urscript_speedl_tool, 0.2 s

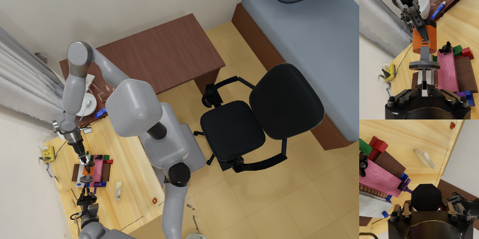R -512 1020 30, 18 60 -78, 57 -71 -41, 52. L -531 1050 -60, -50 59 64, 80 60 7, 9. Camera 1188, 0 95 31, 100 0 0

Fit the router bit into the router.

speedl(in_tool([0.000, 0.000, 0.000, 0.00, 0.00, 0.00]), a=5) # right
rq_move(224) # right
speedl(in_tool([0.006, 0.001, 0.001, 0.00, 0.00, 0.00]), a=5) # left
rq_move(255) # left
